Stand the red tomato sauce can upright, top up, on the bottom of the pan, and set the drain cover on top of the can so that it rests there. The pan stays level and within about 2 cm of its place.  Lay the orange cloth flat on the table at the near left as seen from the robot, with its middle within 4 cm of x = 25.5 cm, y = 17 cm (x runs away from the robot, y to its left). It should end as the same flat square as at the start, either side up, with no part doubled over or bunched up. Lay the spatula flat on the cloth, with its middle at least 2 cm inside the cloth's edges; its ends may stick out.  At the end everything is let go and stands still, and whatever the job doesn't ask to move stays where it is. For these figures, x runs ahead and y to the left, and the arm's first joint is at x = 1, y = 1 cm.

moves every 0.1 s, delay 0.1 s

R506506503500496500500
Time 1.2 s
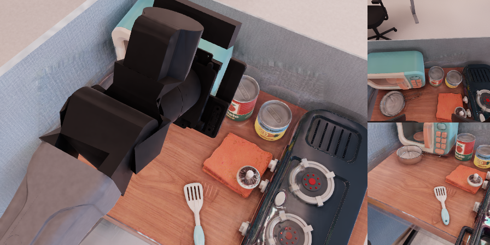C563 R505621324538562569587501451073

R511512505500491500500
R523528512501480500500
R534545516500471500500
R539560522499462500500
R537563526500456500500
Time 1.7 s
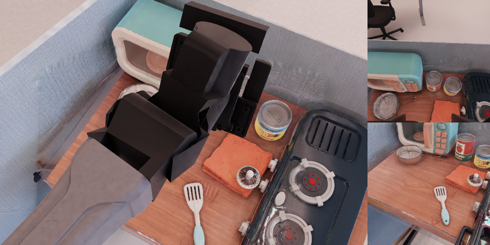C563 R517630327526562574594501467073

R534557528503452499500
R535549529506450498500
R532541531509453497500
R525541530509456497500
R504540528506467499500
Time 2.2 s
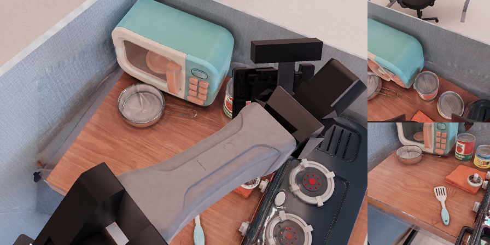C563 R535651337489562578599501513073

R489538526504477501500
R481527518502487503500
R482519518501492503500
R488512512501495502500
R494511507501497502500
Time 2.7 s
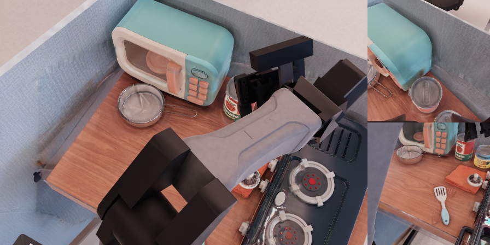C563 R534661345472559576594499535073

R497511503500498503500
R497511501500499503500
R497511501499499503500
R497510501499499503500
R496510500499499503500
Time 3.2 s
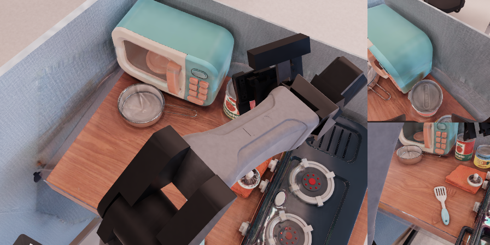C563 R534661346472558576593499536073

R497507500
R498502500
hold
hold
hold
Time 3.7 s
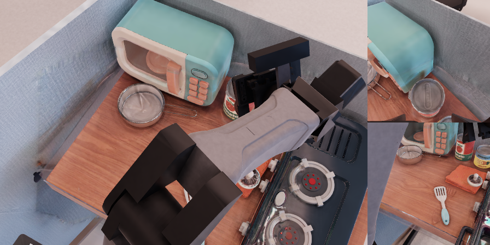C563 R534663346470558576593501536073

R497504504
R495509509
R492515516
R490521520
R490525520
R492525520498502501500
R497521515498503500500
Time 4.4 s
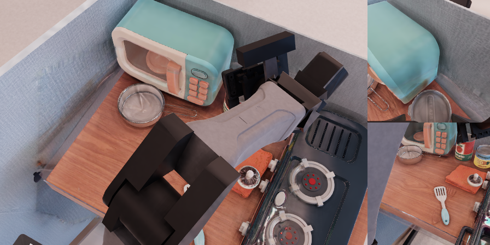C563 R529667353467557576592500539073

R500517511498504499500
R502511505498504499500
R504508501498504499500
R504508499497503499500
R502508498497503500500
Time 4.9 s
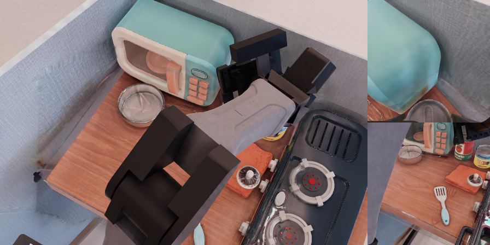C563 R528670357468556576592499539073

R502508497497503500500
R502508497497503500500
R501507498497502500500
R501505498
R500503499
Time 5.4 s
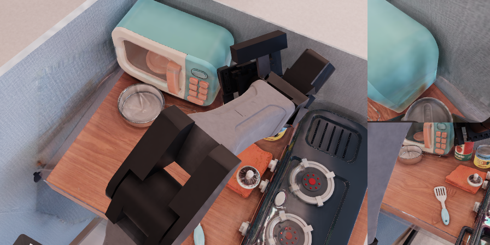C563 R529672357470558576593500537073

hold
hold
hold
R499499500500500500487
R499499500500500500487
R499499500500500500480
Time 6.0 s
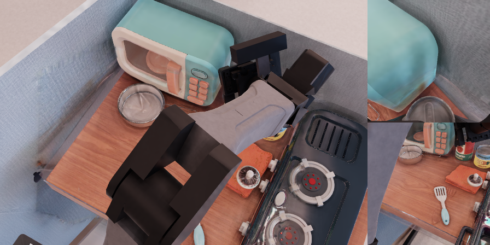C563 R529673357470558575593500537067

R499499500500500500481
R499490499500500500482
R499481498
R492472487
R486464475
R475459459501501499490
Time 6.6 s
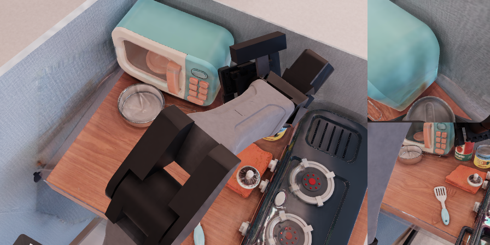C563 R527672355469559574593502537066

R469456449503502498490
R459462459504508497490
R453470473504514496490
R448478500504522496490
R445481523505527495490
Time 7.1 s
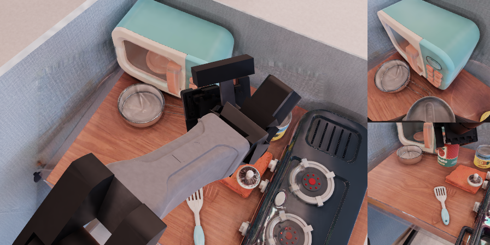C563 R508664336474562574595506529066

R454481535507530495490
R465480536508533495490
R481478530509533496490
R487480524508530497490
R495481517508525498490
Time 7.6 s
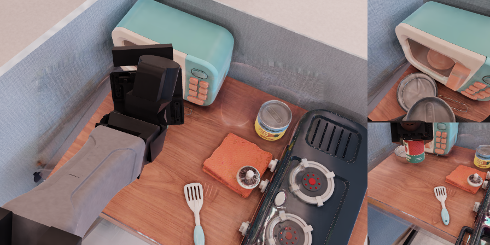C563 R482664345498564577600501502066

R499482513508519498490
R505482509507513499490
R507483507507509499490
R507483506506505499490
R505483506506503499490
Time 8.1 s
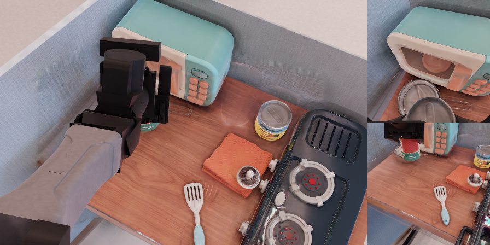C563 R481664347510563577599500488066

R503483506506502499490
R502483506506501499490
R502484506506500499490
R501487505505500499490
R501492503
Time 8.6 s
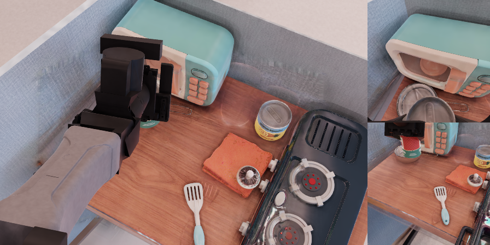C563 R481660348512559580599500485066

R500497502
R500500500
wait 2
R496500507
R492499515
R487498524
R484499531
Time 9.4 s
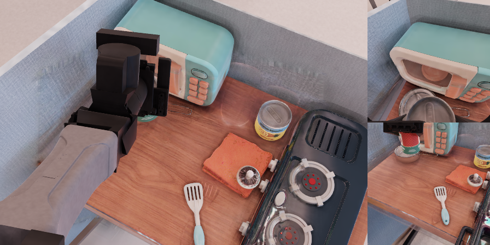C563 R480658351512558581599500486066

R488512524
R492523516497501500490
R498533506496502500490
R501537502497502500490
R501535499
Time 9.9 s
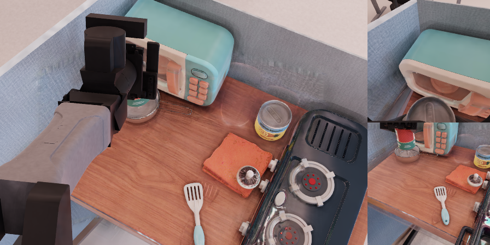C563 R476661359511557581599500486066

R501533496
R501528497
R501523498
R501518498
R501516497
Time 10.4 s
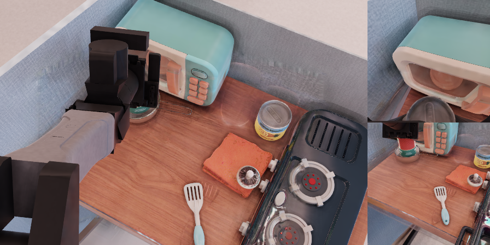C563 R476668359512557581599500486066

R501515496497500500490
R501516495496500500490
R500517494496500500490
R500515494496500500490
R500510495497500500490
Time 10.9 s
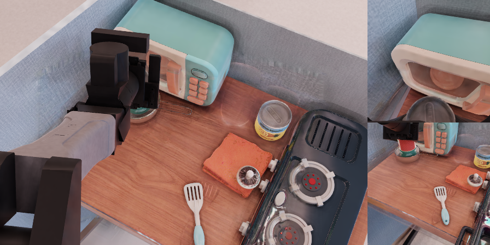C563 R476670359512557581599500486066

R501503499
hold
hold
R500499500500500500514
R500499500500500500508
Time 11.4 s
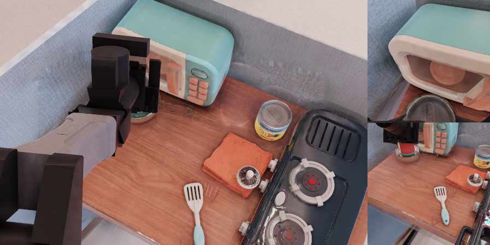C563 R476672358512559580599500486066

R500499500500500500507
hold
R499492492
R498486484
R498473464499501500500
R500461448498502501500
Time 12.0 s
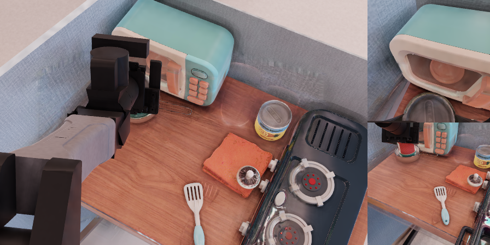C563 R475670356512559580599500486074

R520465441492507503488
R539477440485511505488
R558496439477515507484
R560505438472516509493
R557504439473513511482
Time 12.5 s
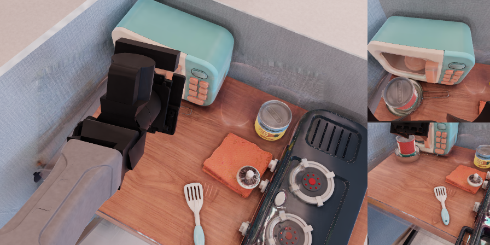C563 R491657338523565572595500469049

R555504441474512512500
R554513443475508512487
R551519445476504513500
R541522453481499512495
R533520462485496510500
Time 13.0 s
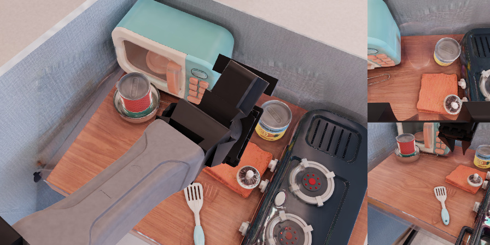C563 R521659318529584545586498449031

R519513475491494508500
R512508486494494506500
R504502494498494504500
R500499499499495503500
R498498500500497502500
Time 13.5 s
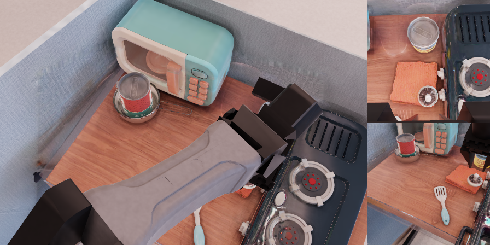C563 R530665310522591535587498451032

R498497501
R498497501
R498497501
R498498501
hold
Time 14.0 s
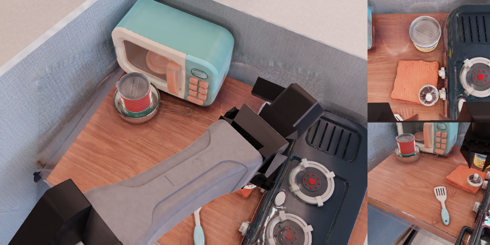C563 R530664310520591536588499453032

hold
hold
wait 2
R503508502
R505515505
R508525509
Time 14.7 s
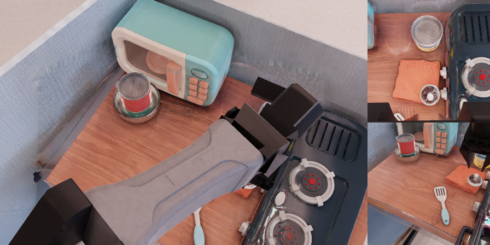C563 R529666310519592535588500453032

R509531511
R508529511
R505525509
R503515507
R502508504
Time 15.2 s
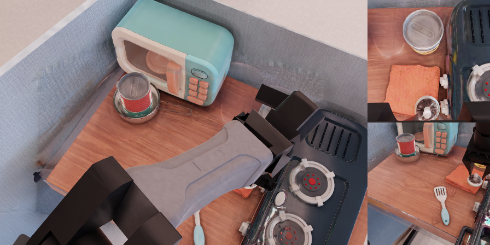C563 R533675313519592535588500453032

R500505502
R498505501
R497506500
R496506499
R497505499
